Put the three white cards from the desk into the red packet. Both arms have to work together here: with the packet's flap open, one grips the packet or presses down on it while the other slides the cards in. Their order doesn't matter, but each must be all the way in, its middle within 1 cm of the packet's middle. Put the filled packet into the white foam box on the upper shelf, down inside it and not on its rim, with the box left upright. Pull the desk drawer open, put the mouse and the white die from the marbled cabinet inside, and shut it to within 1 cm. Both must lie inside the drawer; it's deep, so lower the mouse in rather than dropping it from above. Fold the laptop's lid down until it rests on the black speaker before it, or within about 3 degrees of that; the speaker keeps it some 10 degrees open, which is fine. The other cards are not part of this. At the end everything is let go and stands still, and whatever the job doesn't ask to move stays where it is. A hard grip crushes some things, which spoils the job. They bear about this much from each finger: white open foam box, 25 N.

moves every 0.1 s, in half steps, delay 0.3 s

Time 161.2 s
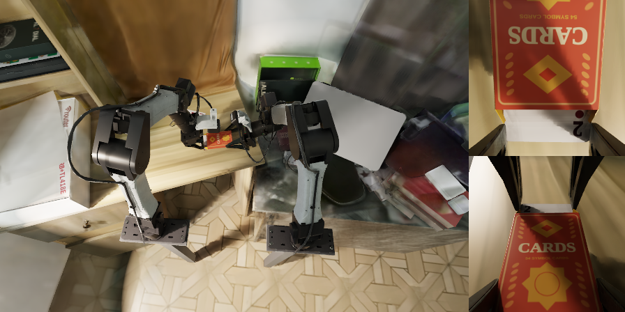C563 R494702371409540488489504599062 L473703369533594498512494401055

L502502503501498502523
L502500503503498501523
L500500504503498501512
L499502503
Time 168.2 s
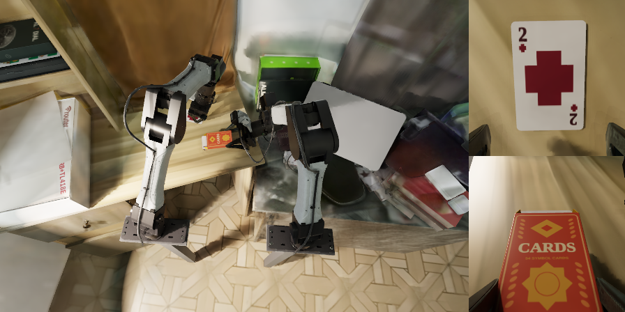C563 R494702371409540488489504599062 L468707401475597507525500597077

L505516492497498499495
L506510494498498501493
L507510496498500501493
L508510498499500498493
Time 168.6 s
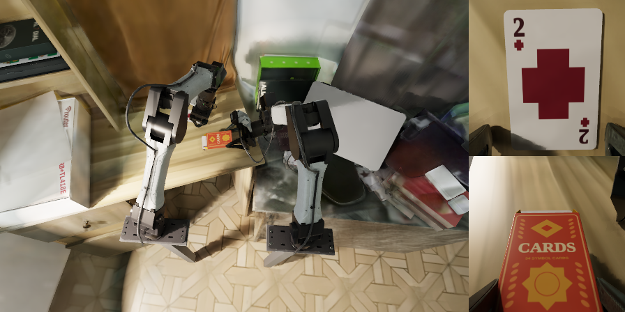C563 R494702371409540488489504599062 L468712400474596506524501597073

L508510498499500498493
L507510496499500498493
L506510494497500499493
L505508492497500499493
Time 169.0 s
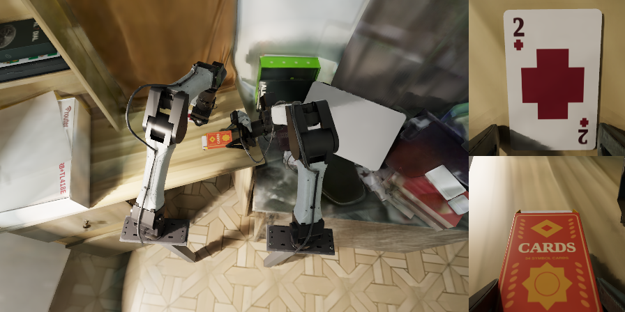C563 R494702371409540488489504599062 L468712401474596506524500597063

L503508493496500498493
L503508493496500498493
L503508493496502498493
L503508493496502498495
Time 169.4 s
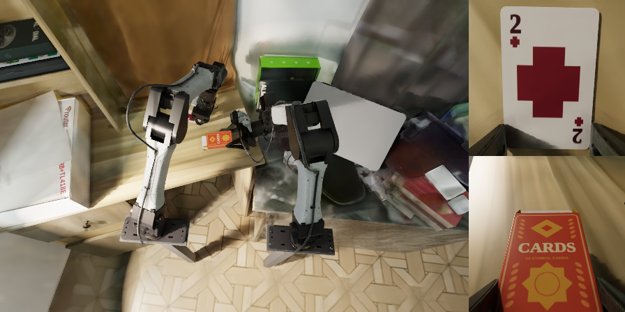C563 R494702371409540488489504599062 L469712401474596507523499597055

L501508495497500499506
L502502499
L504498502502500499500
L505490509
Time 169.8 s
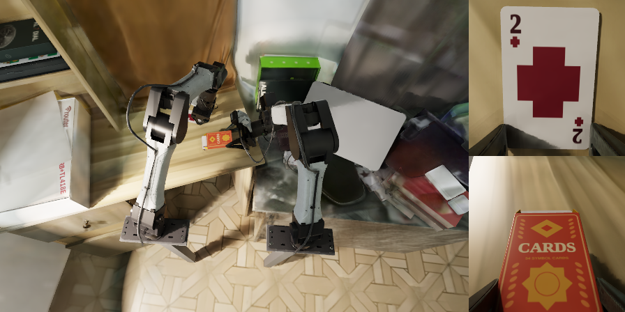C563 R494702371409540488489504599062 L469712401474596507523499597055

L506484510505500497500
L508472514505500497500
L508462514507502496500
L505444509505502497500
L501424506505502497500
L501424509506518494500
L500432519511532491500
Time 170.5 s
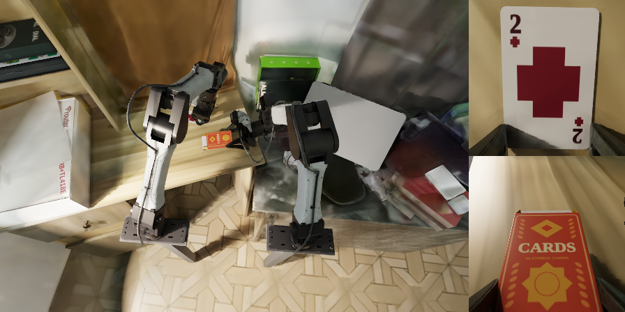C563 R494702371409540488489504599062 L469712399474596504524503597055

L495434515510544489500
L490432506510550489500
L489428505511554487500
L484430500511556487500
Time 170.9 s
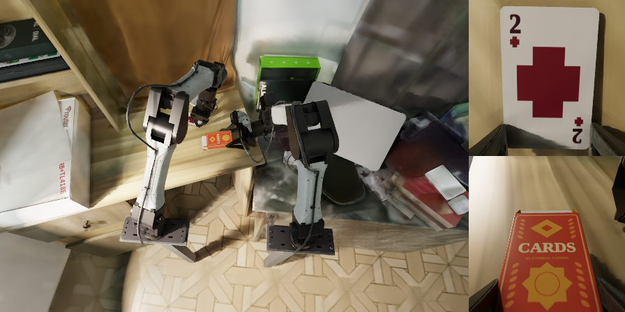C563 R494702371409540488489504599062 L469711396475597500534509593055

L479432501509556488500
L481434500509556488500
L484436500509556488500
L483438499508556486500
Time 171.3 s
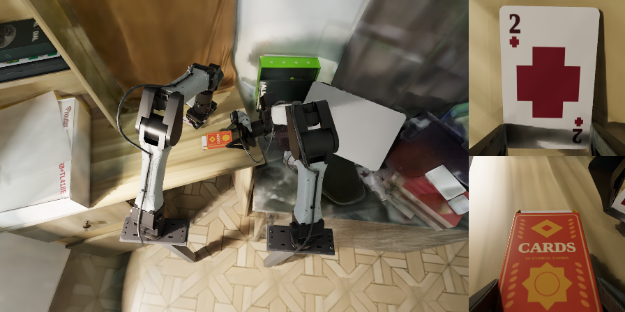C563 R494702371409540488489504599062 L468709392482598501558509581055

L485440498508556486500
L484442500509556485500
L486442499511556487500
L486444499511556487500
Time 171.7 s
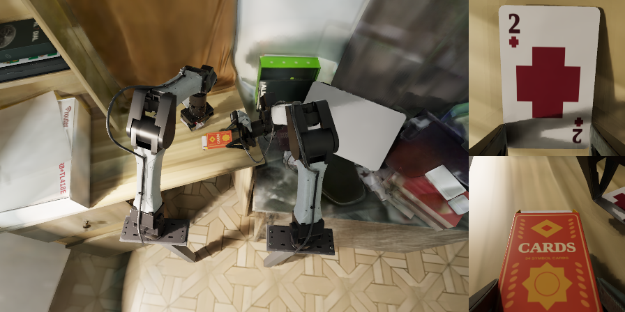C563 R494702371409540488489504599062 L465708388488599501578509562055

L485444498511556487500
L485444498511556487500
L485444498511556487500
L486444499511556487500
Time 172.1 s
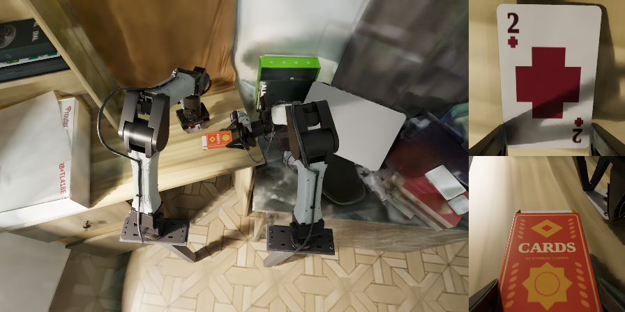C563 R494702371409540488489504599062 L463708384494600498592506539055

L483444499515556486500
L483444499518556487500
L482444497523556488500
L483444503528556488500
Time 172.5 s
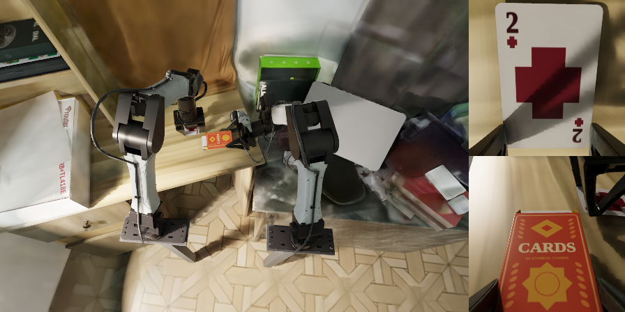C563 R494702371409540488489504599062 L462708380500600494599500513055

L482444502529556487500
L482444502529556487500
L481446500529556487500
L481446500530556488500
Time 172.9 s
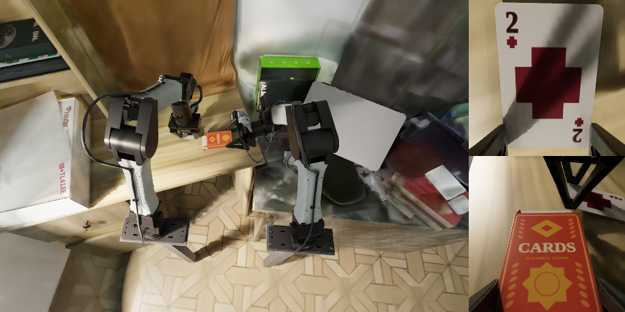C563 R494702371409540488489504599062 L459707375506600496599493486055

L484448500530556488500
L484448500530556488500
L484450500530556488500
L484450500530556488500
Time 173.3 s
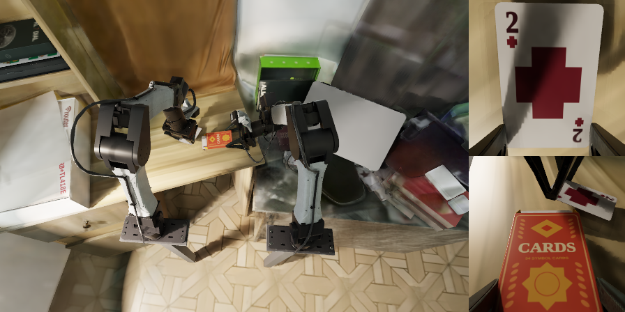C563 R494702371409540488489504599062 L457706371512599498591488460055

L485450502532556487500
L485452502532556487500
L487452501532556487500
L487454501532556487500
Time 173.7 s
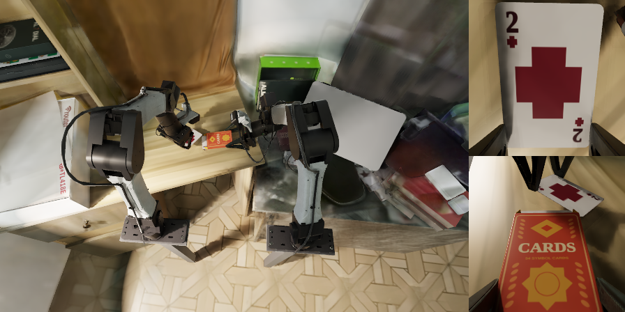C563 R494702371409540488489504599062 L454706366518598499577485437055

L489456505532558487500
L491458505532558487500
L496464509529542489500
L502468511526528493500
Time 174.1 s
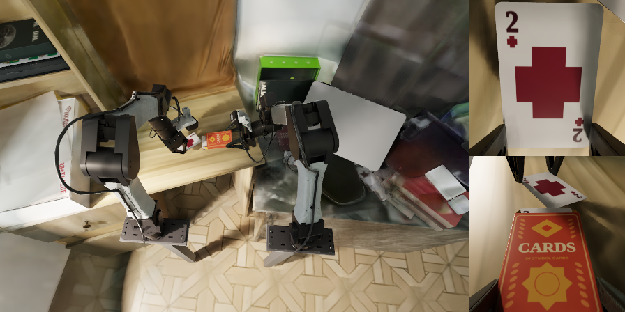C563 R494702371409540488489504599062 L452705363525597498556484419055

L504472514523516495500
L504472518521510496500
L504472518521506496500
L503470520521504496500
